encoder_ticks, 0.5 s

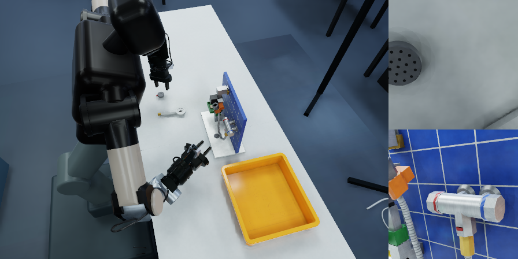R joints -16 -50 61 -89 127 57 76, 291 -148 149, 83 55 8, 55 -82 -13, 30. L joints -2 83 -21 -128 62 55 -4, 182 299 109, 3 -17 -99, 73 -67 14, 54. Camera 92 -727 1114, 15 57 -81, 97 -26 0
1865,1483,2739,1039,3489,2693,2917,30,2024,2990,1807,587,2754,2673,2007,54

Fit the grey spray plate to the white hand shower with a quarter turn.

1865,1483,2739,1039,3489,2693,2917,30,1989,2942,1723,592,2597,2773,1993,55
